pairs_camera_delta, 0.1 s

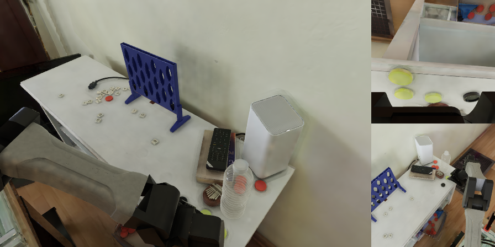R 40 222 553, 27 42 86, -82 -37 44, 46. Camera 585, -5 -72 -69

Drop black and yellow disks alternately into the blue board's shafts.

position x=+2 y=+1 z=+7 rotation rx=+0.1 ry=-0.2 rz=+0.1 grip=-1
